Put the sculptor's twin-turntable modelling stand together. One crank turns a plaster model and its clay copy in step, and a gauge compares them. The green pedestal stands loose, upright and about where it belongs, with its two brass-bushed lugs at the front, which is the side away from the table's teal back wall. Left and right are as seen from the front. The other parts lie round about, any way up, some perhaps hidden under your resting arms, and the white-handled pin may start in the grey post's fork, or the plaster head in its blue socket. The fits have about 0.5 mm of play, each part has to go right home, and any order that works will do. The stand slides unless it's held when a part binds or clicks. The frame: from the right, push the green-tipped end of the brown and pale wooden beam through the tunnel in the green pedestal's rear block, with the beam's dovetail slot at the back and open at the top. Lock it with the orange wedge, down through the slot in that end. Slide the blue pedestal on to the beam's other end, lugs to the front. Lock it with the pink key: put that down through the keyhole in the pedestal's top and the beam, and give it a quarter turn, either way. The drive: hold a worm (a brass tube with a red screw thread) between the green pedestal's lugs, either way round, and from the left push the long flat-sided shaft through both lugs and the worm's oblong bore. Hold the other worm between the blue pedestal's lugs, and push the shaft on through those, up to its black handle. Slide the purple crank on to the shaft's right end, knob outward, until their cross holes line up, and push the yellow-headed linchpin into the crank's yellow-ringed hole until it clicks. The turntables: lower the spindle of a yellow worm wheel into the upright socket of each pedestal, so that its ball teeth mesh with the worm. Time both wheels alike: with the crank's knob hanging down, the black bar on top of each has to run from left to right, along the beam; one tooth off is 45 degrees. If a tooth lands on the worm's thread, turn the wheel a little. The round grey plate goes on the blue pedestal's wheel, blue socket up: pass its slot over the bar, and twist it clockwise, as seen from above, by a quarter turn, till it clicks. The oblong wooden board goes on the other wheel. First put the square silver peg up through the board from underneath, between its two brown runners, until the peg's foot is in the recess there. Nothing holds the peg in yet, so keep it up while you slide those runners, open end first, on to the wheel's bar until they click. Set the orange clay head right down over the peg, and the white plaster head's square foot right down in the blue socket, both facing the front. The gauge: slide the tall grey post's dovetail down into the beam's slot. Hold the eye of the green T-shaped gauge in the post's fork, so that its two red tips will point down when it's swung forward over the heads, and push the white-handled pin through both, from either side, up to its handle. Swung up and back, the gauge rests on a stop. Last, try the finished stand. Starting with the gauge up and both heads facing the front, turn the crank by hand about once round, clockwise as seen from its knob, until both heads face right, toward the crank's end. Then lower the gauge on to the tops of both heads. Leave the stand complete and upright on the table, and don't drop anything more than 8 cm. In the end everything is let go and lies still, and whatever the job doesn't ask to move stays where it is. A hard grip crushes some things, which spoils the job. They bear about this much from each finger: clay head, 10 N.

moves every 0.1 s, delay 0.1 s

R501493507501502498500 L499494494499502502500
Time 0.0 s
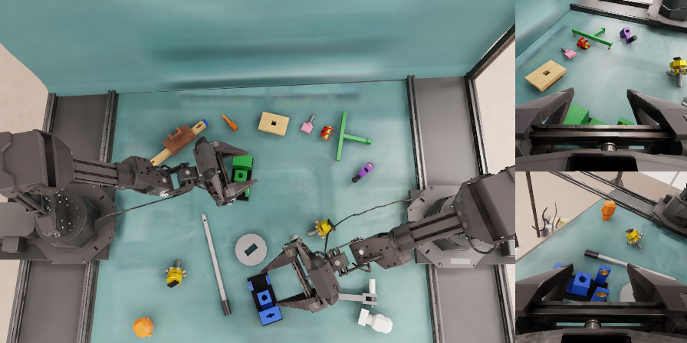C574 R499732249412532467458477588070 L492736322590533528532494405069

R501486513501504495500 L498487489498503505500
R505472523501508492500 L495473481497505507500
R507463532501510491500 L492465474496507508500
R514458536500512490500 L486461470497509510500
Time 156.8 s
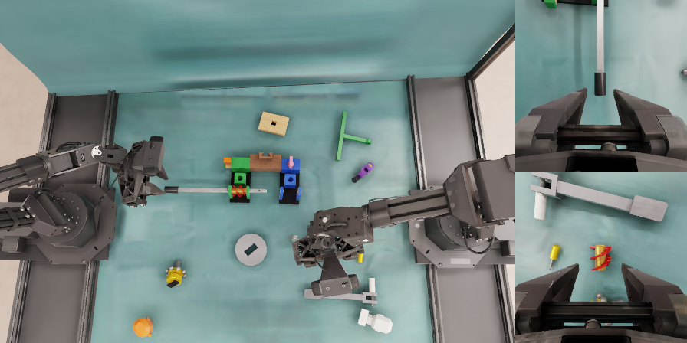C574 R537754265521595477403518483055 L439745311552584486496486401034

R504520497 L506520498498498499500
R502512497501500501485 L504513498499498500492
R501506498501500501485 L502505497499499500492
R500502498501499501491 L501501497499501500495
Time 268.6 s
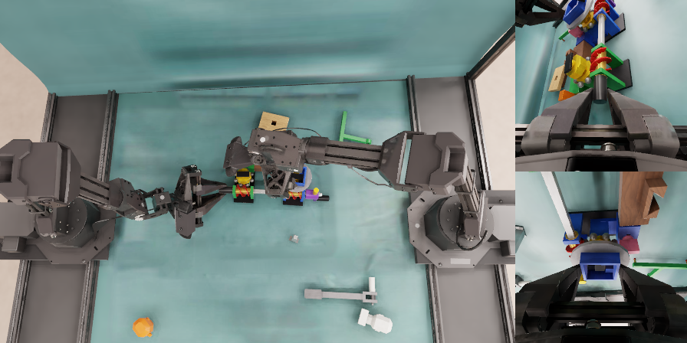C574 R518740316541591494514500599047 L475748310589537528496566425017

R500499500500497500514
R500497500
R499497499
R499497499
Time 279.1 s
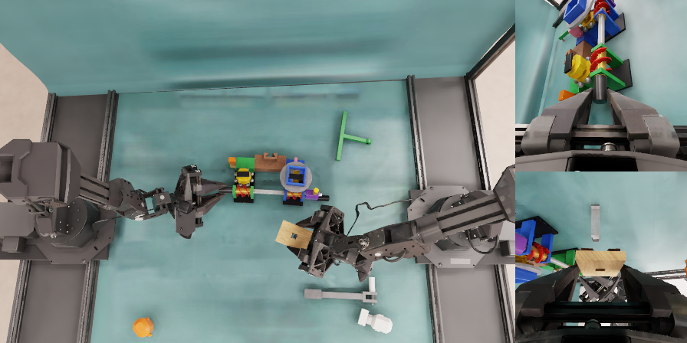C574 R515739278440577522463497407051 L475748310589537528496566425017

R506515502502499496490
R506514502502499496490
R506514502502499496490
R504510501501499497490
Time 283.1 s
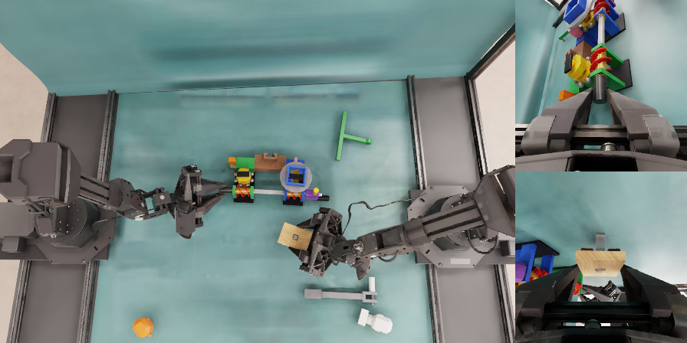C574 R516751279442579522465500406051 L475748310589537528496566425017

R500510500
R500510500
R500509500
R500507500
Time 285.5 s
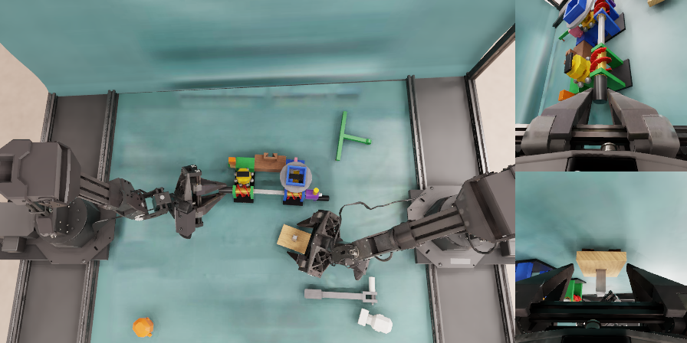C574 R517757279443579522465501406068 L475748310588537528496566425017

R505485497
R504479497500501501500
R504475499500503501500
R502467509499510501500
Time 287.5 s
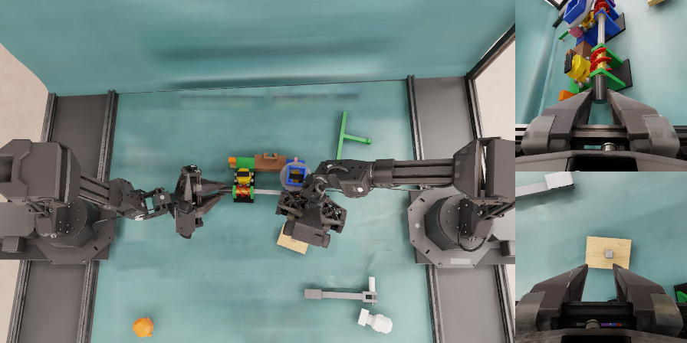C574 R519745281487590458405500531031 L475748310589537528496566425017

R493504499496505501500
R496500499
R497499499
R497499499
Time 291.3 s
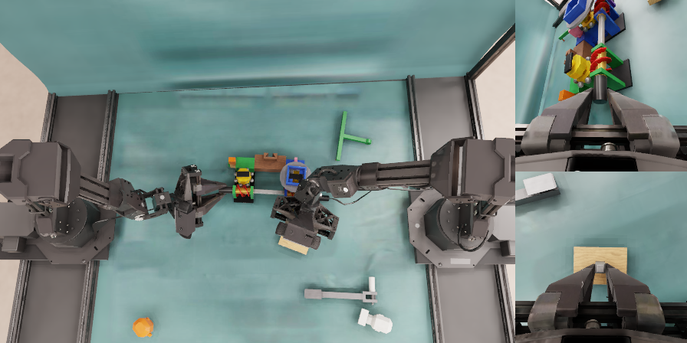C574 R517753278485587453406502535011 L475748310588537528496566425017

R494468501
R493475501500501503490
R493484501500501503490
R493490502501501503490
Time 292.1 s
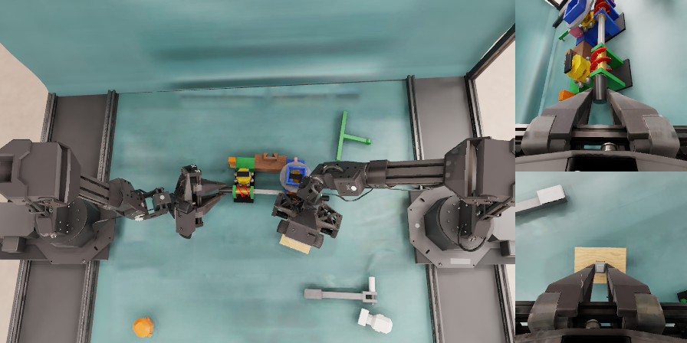C574 R517746278484587454406502535011 L475748310588537528496566425017

R496495501
R498498501
hold
hold
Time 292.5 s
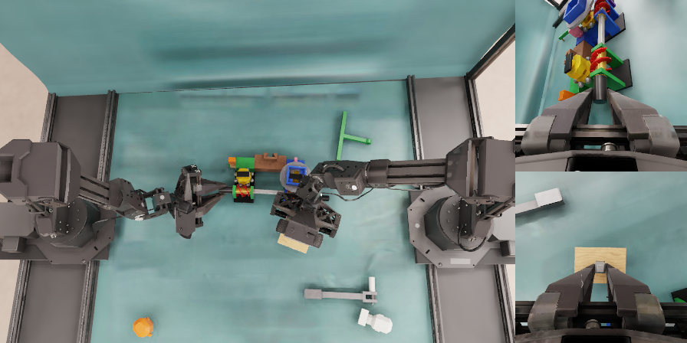C574 R516744278483587454407500536011 L475748310588537528496566425017

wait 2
R494490508500506500490
R488481516501512500490
R478470532501522500490
R471464543502528500490
R466464552502534500490
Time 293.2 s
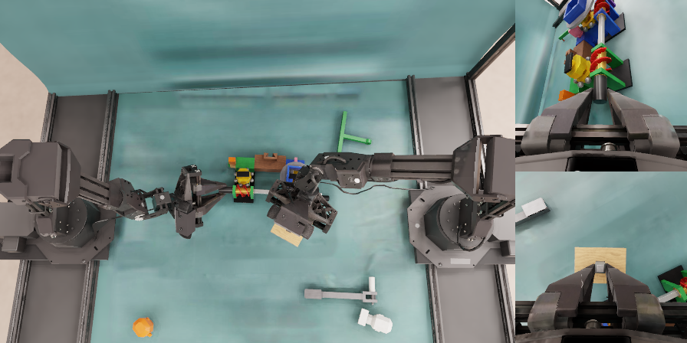C574 R511737285475587457415502553011 L475748310588537528496566425017

R463467556502537500490
R461476559502540500490
R459483561503541501490
R462497558503537500490
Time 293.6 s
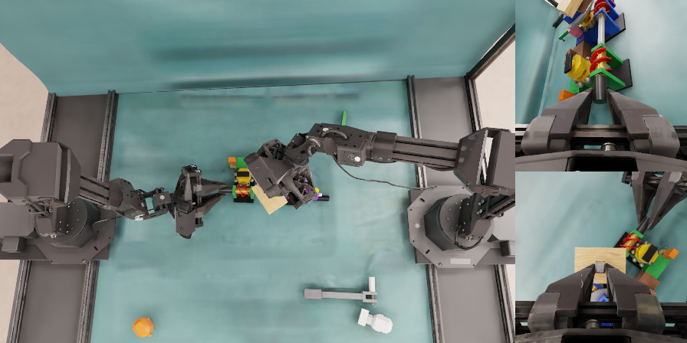C574 R497724307457587477456502590011 L475748310588537528496566425017

R464505554503534500490
R471511544503527500490
R476514535503521500490
R484514524503513500490
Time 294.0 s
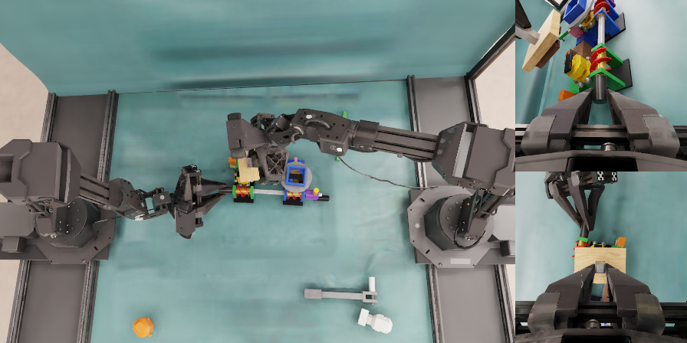C574 R488725321452587493489502599011 L475748310588537528496566425017

R490514515502507501490
R494515509502503501490
R497516507
R499513504
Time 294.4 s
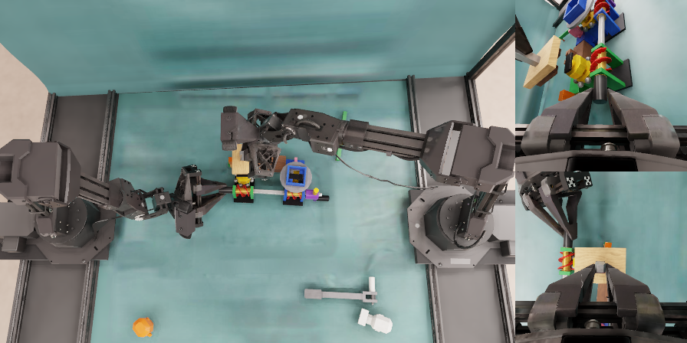C574 R484729325451587499498500600011 L475748310588537528496566425017

R501512502
R502509502
R502508502
R501508502
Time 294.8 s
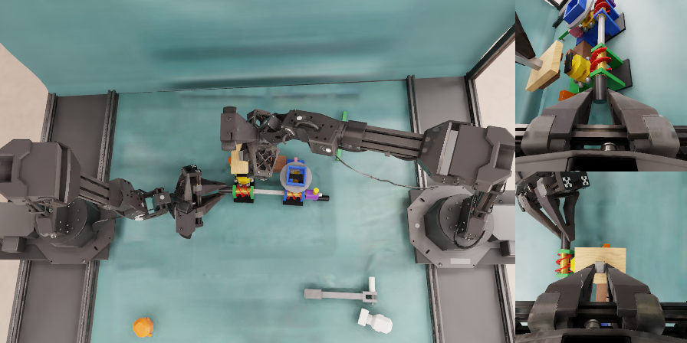C574 R484730326450587500499500600011 L475748310588537528496566425017

R501508502
R501506502
R501503501
R501502501
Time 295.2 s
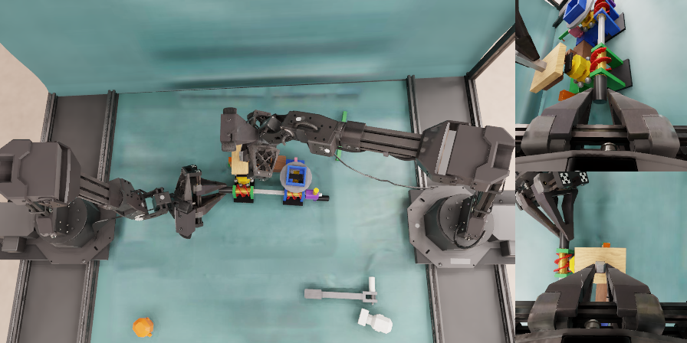C574 R484732326451587500499500600011 L475748310588537528496566425017

hold
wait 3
R500502499
R501504500
R501504498
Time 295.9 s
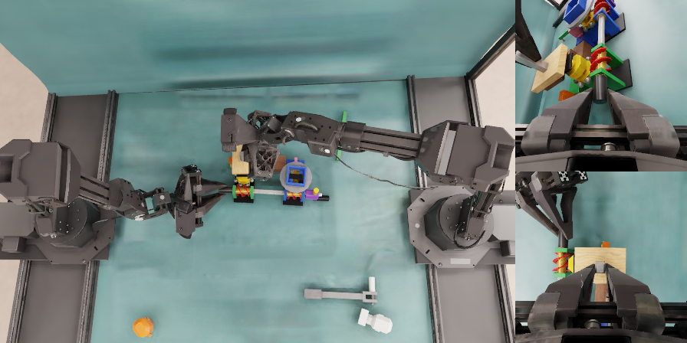C574 R484732326451587500499499600011 L475748310588537528496566425017

R500502496
R500501494
R500500493
R499499491
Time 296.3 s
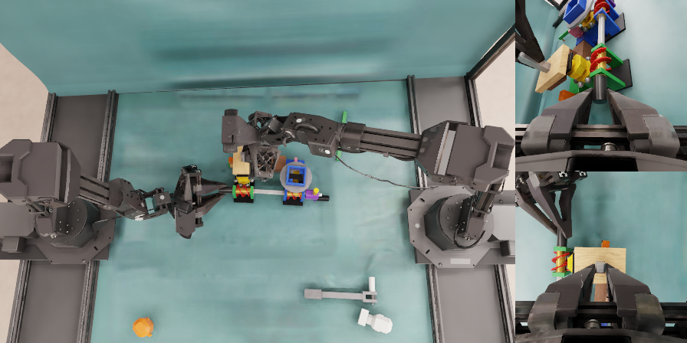C574 R485733326451587500499499600011 L475748310588537528496566425017

R499499490
R499499490
R499498490
R499498490
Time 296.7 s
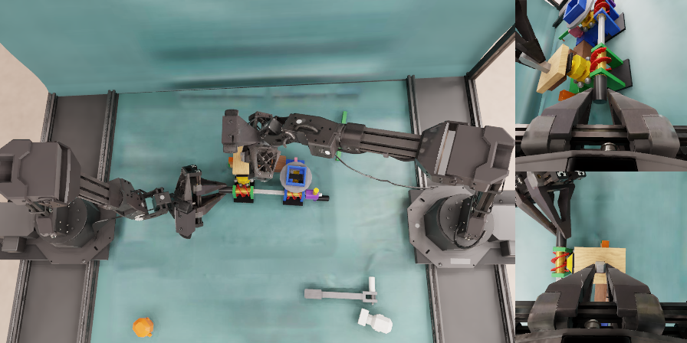C574 R485734326451587501500499600011 L475748310588537528496566425017

R499498490
R499498490
R500498490
R500499493
R499497498
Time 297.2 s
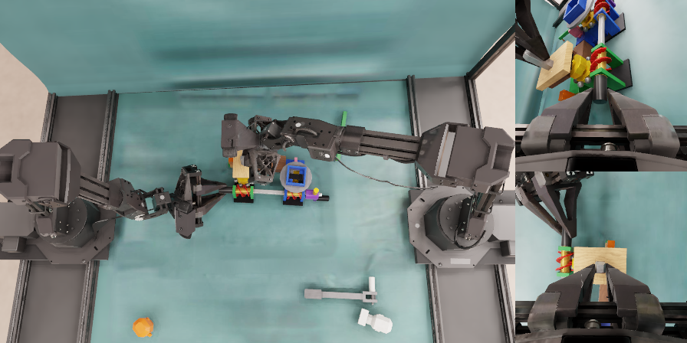C574 R485734323452588500498499600011 L475748310588537528496566425017

R500496505
R500496506
R500497506
R500497504
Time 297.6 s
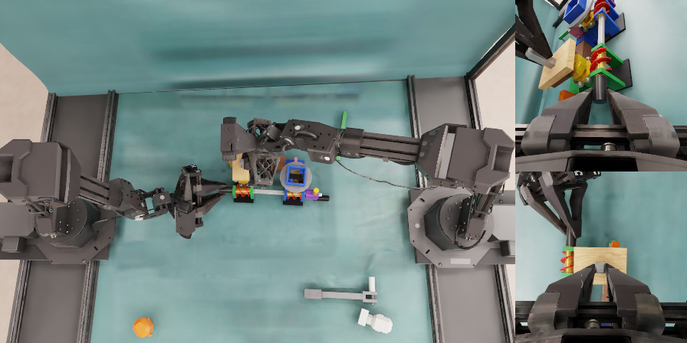C574 R485734322452588499498500600011 L475748310588537528496566425017

R500498503
R500498502
hold
hold
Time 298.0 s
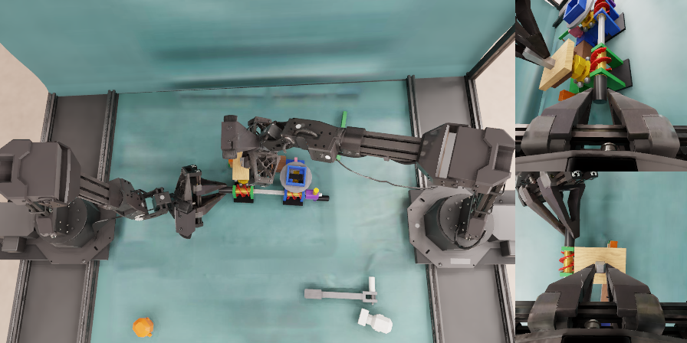C574 R485733323451587500499500600011 L475748310588537528496566425017

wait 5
R500499500501501500490
hold
hold
R500500499501500500490
hold
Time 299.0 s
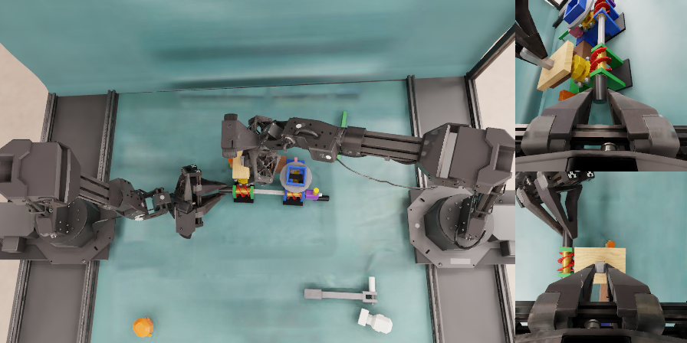C574 R485733324451587501500499600011 L475748310588537528496566425017

R500500498501501499490
R500500497
R499500493
R499500492
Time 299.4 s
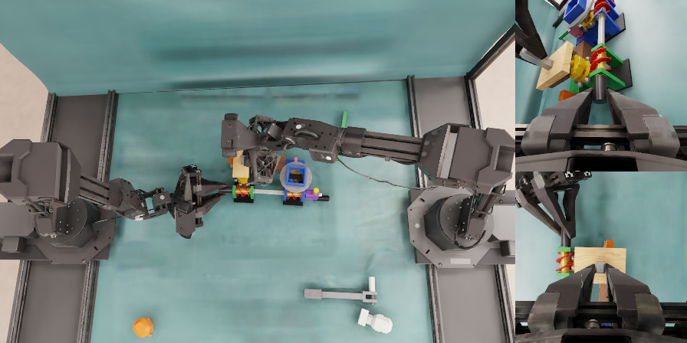C574 R485733324452588502501498600011 L475748310588537528496566425017

R498500490
R498500490501499500490
R498501488
R499501486
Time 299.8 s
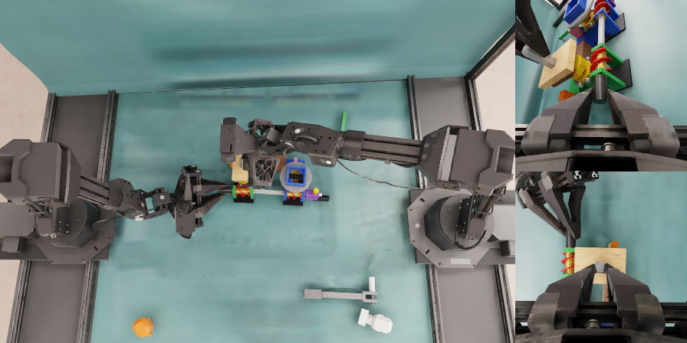C574 R484733321452587503501498600011 L475748310588537528496566425017

R499500485
R499501484
R499501484
R499501486500498500490
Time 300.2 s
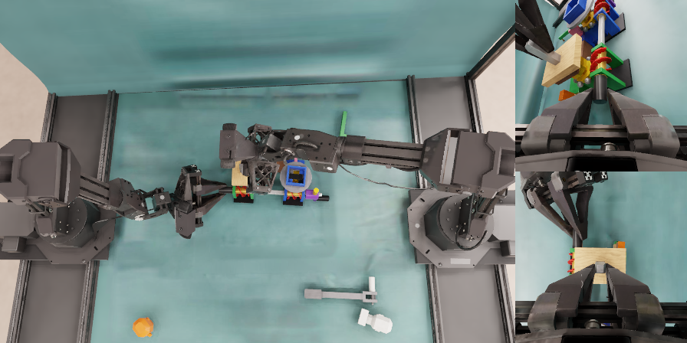C574 R484733318452587503501497600011 L475748310588537528496566425017

R499500487
R500500487
R500501488
R499501488
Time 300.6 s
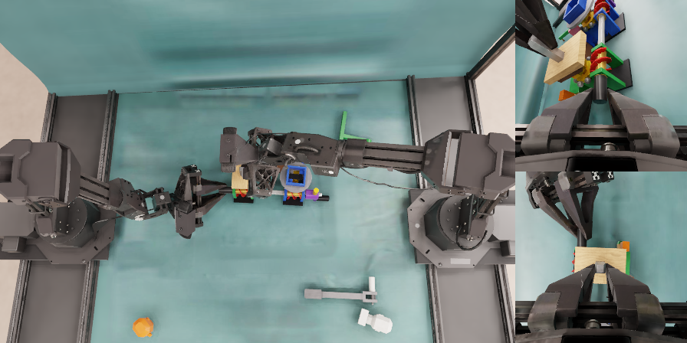C574 R484733317451587503501497600011 L475748310589537528496566425017

R499501488
R499501488
R499501488
R498500488
R499500489
R499500489
R499501491
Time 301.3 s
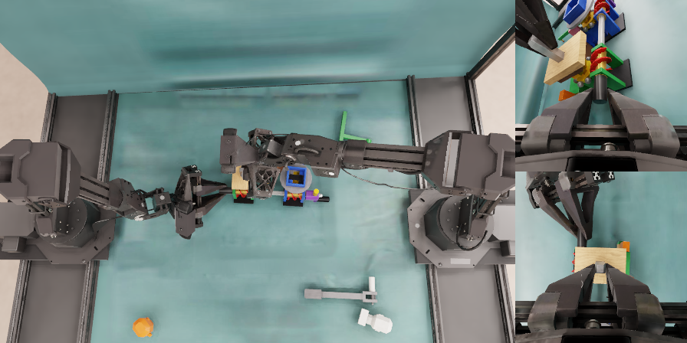C574 R484733316451587503501497600011 L475748310589537527496566425017

R499500493
R499500493 L500499502
R499500493
R499500494 L499500502
R499500494 L499500502
R499500495 L500500502
R499500495 L500500502
R499500495 L499500502
R498500495 L499500502
R498500495 L500500502
R498500495 L500500502
R498500495 L499500502
R498500495 L500499502
R499500498
R500500500
R500500499500500500518
R500500499500500500518
R500500501500500500514
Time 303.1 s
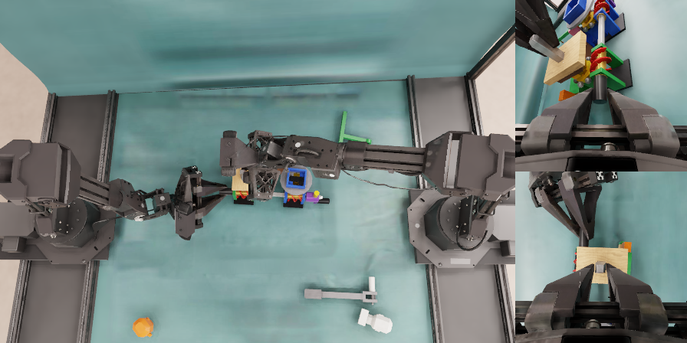C574 R484733313452588502499497600027 L475748309589537527495566425017

R500500507
R500500507
R500500508
R500500508
R500500507 L500500501500499499517
R500500507 L500500501500499500517
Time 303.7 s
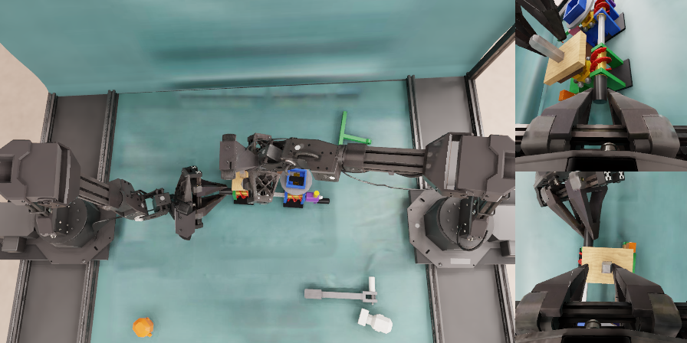C574 R484733313452588502499497600029 L475748310589537527496566425018

R500500506 L500500500500500499514
R500500506 L502501492501503500500
R500500506 L503501491501504500500
R500500506 L502501491501503500500
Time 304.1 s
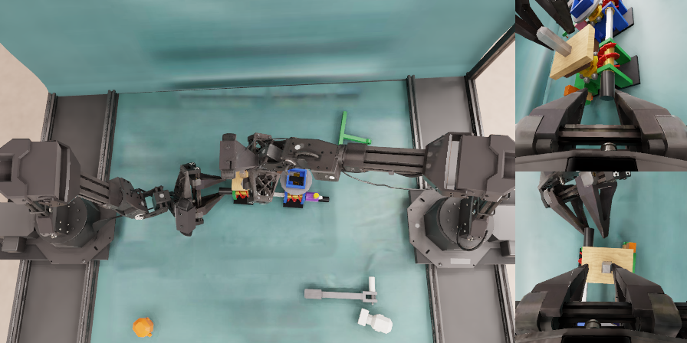C574 R484733313452588502499497600029 L475747312588536531499566425033

R500500505 L501502493
R508499506 L501502494
R516496504 L500502496
R523494504 L500498494499501501500
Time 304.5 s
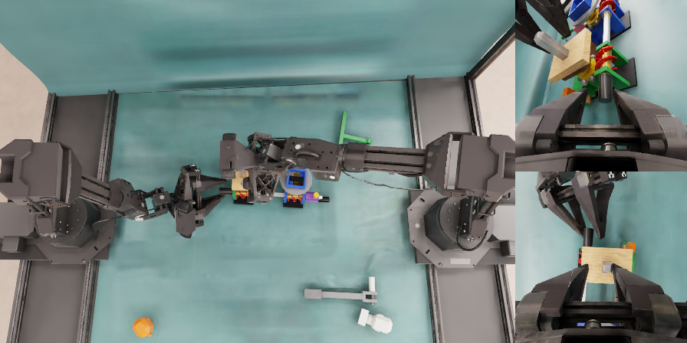C574 R485733314452587502499497600029 L475747311589536530498566425033

R524494503 L500495492
R520496503 L500492492
R513500502 L500489492
R508502502 L499489492
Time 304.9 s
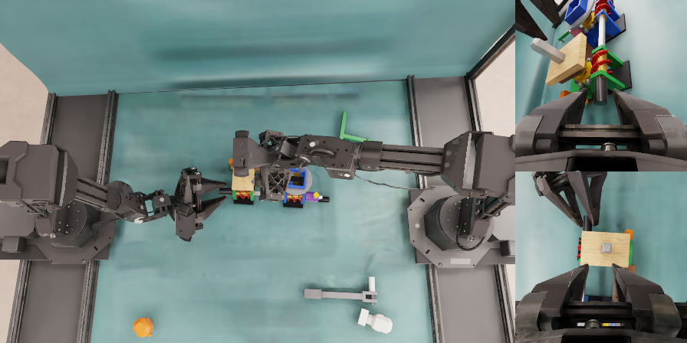C574 R491730314451587502499497600029 L475746308588537528496566425033

R505502501 L499490492500501500500
R504502502 L498491494
R504502502 L498491495
R504502502 L497492495
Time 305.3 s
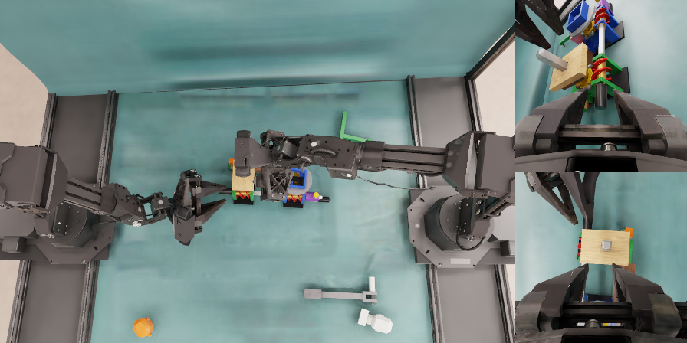C574 R491730314451587502499497600029 L475744306589537528496566425033

R504501502 L498492493
R502500501 L498494495
L498496497
L498498500
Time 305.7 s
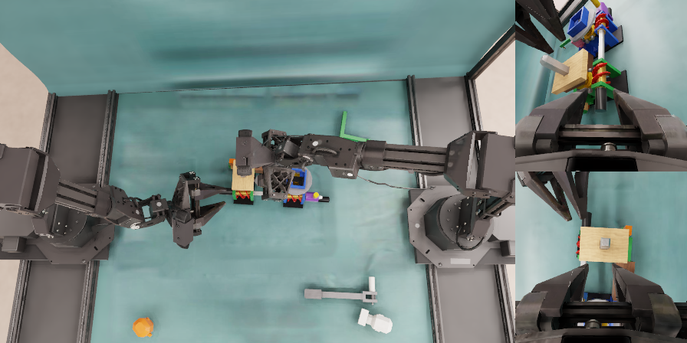C574 R492730314451587502500497600029 L475742304589537527495566425033

L498499500
L498498500
L498498500
hold
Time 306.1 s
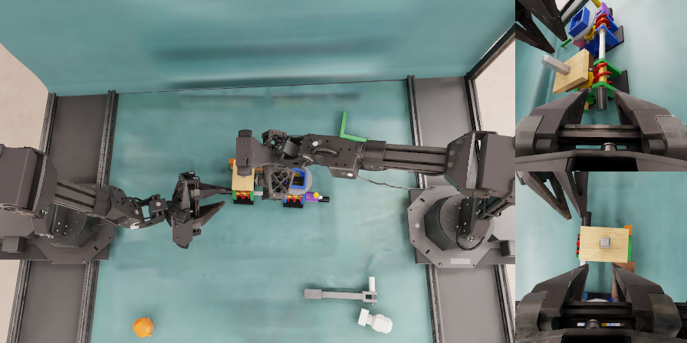C574 R492730314452588503500497600029 L475741304589537528496566425033

hold
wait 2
R505505488500501498495
R509510476500503496495
R517516456501503494500
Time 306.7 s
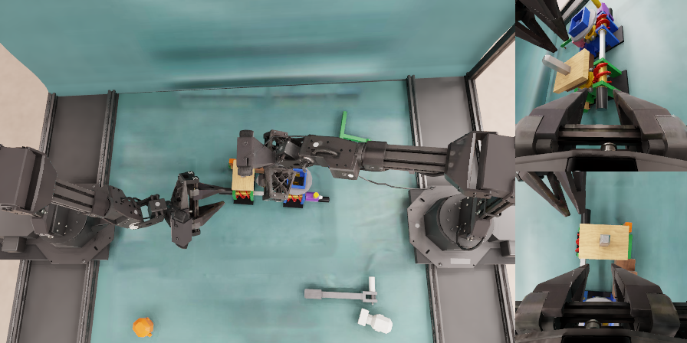C574 R494732313453588503502497600026 L475741304589537528496566425033

R522519442502502493500
R529519437504502493500
R533520438505502494500
R538520441506502496500
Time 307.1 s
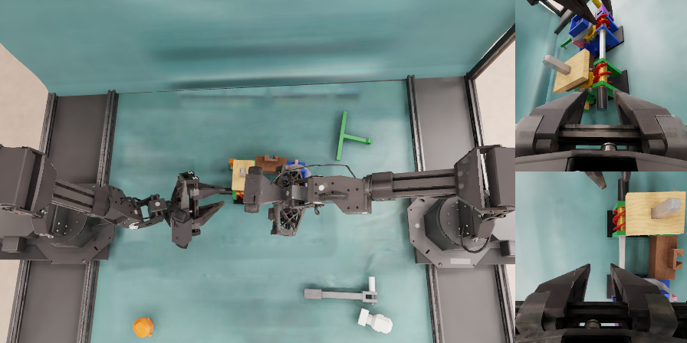C574 R503739291462592508510496599025 L475741304589537528496566425033

R541519443507502498500
R545517446508500501500
R547516448508499504500
R549514451506498507500
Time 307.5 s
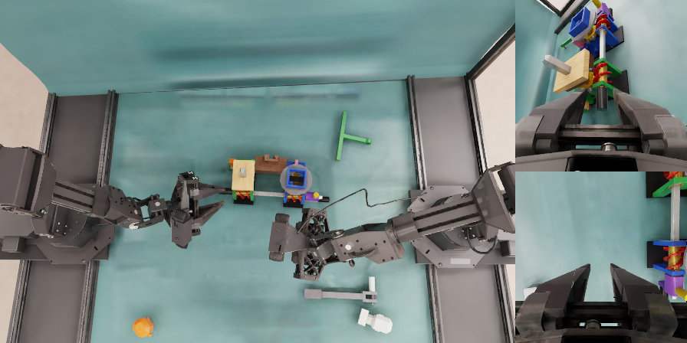C574 R518744271462591515516490598025 L475741304589537528496566425033

R550513454504496510500
R550511459501494512500
R550511462500492512500
R545510468498491511500
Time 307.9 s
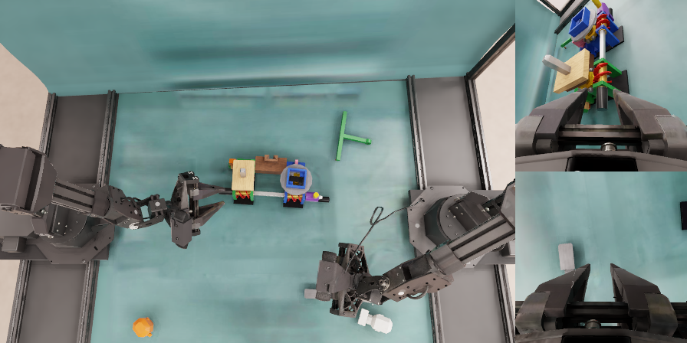C574 R533747256451586515516493598025 L475741304589537528496566425033

R541509474497490509500
R533507482497491507500
R526507487497493505500
R515506494499495502500
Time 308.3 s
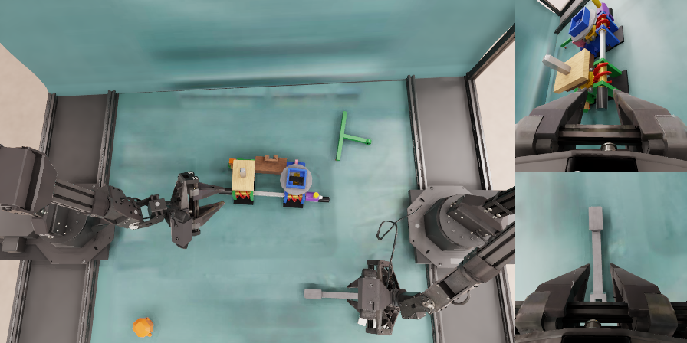C574 R547748246440580504509502600025 L475741304589537528496566425033

R508506499502497501500
R503505503503498500500
R503506503503499499500
R502506503503499499500
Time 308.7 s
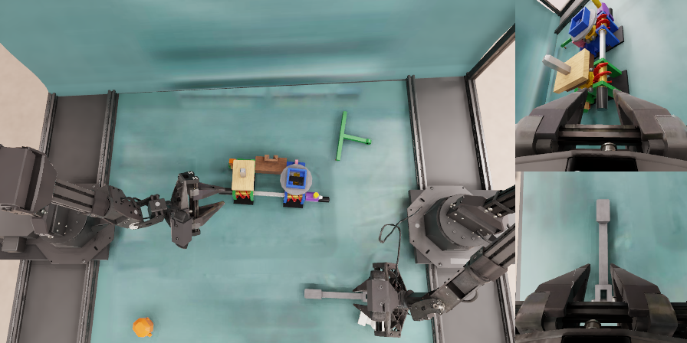C574 R549748244439579500506504600025 L475741304589537528496566425033

R502506503503499499500
R502506503503499499500
R502504502
R501502501
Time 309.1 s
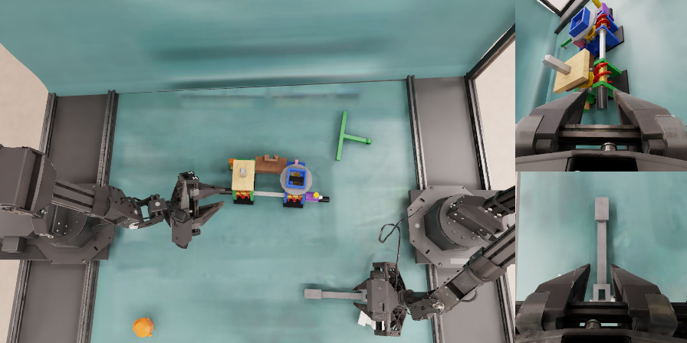C574 R549749245439579501506503600025 L475741304589537528496566425033

hold
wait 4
R496506501500500501500
R492512502499500502500
R491515503
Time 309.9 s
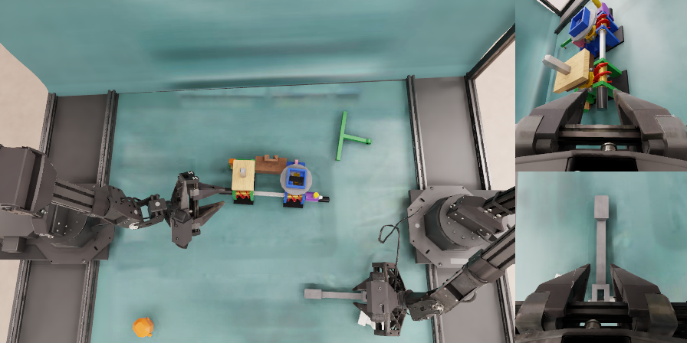C574 R549751245439579502505502600025 L475741304589537528496566425033

R491516503
R492515503
R492513502
R494507502
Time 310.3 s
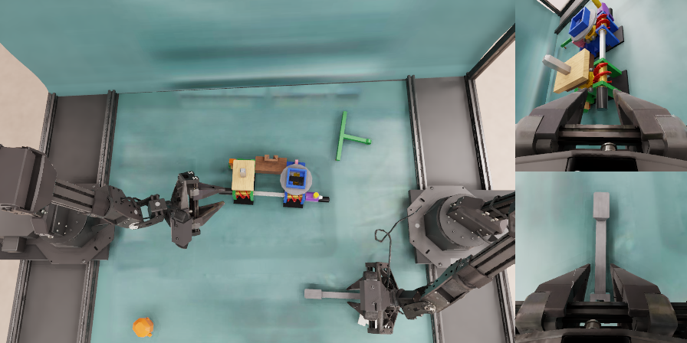C574 R547756245438578501505502600025 L475741304589537528496566425033

R498505501
R500503499
R500502499
R500502499
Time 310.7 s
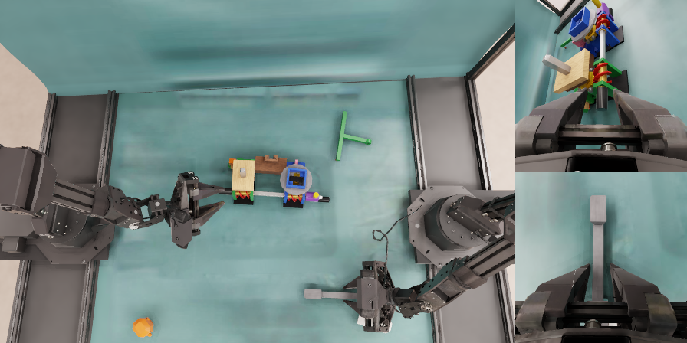C574 R545757246437578501505502600024 L475741304589537528496566425033

R500502499
R500502499
R501502500499500499476
R501502499499500499476
R501502500500501499488
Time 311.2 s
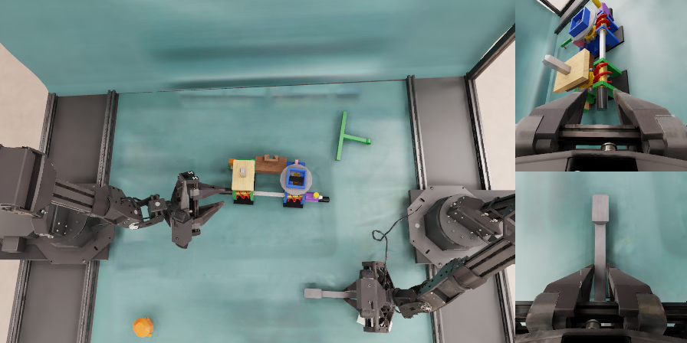C574 R545757246437578501505503600013 L475741304589537528496566425033

R501502501500501499488
R501502501499500499488
R501494501
R501488502
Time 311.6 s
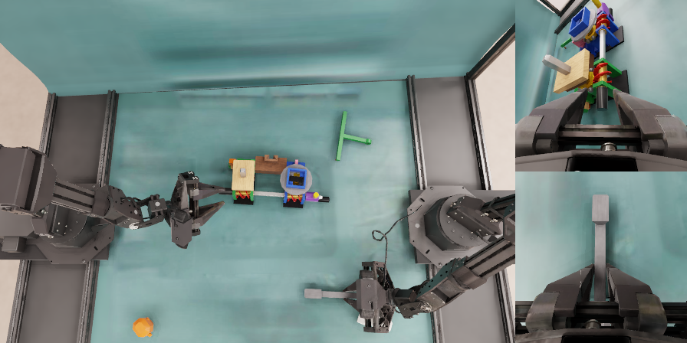C574 R545757246438578501504502600013 L475741304589537528496566425033

R500479503
R499474502498503500490
R498474502498503501490
R496475501497503501490
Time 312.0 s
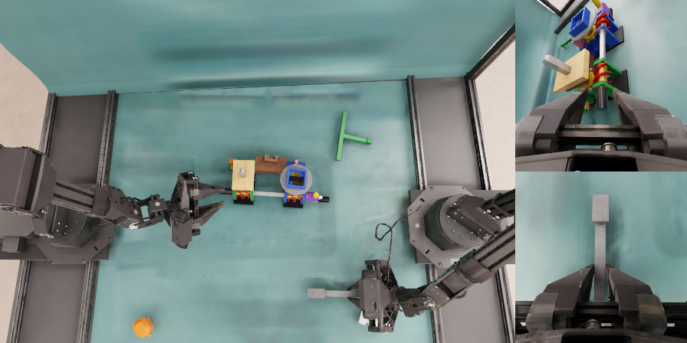C574 R547752247439580501503500600013 L475741304589537528496566425033

R495481499497503502490
R494487498497503502490
R495492497497502502490
R495493496497501502490
